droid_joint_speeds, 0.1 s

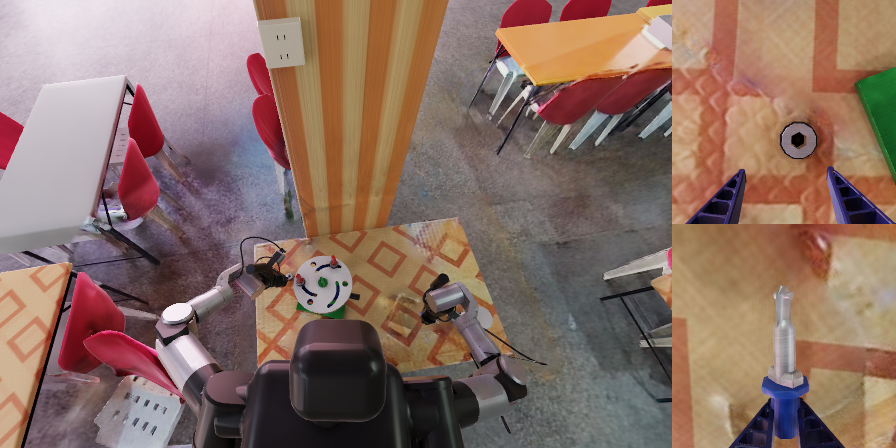R joints -17 -56 23 -92 -55 76 48, 305 -364 57, -1 -3 -100, -88 48 -1, 15. L joints -53 59 -73 -81 67 31 79, 469 222 75, 41 -28 -87, -54 -84 1, 54. Camera 37 -32 1314, 48 2 -88, 0 -100 -2

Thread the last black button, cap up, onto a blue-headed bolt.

[0.00, 0.00, 0.00, 0.00, 0.00, 0.00, 0.00, 1.00, 0.02, -0.03, 0.00, 0.00, -0.07, -0.01, -0.07, 0.47]
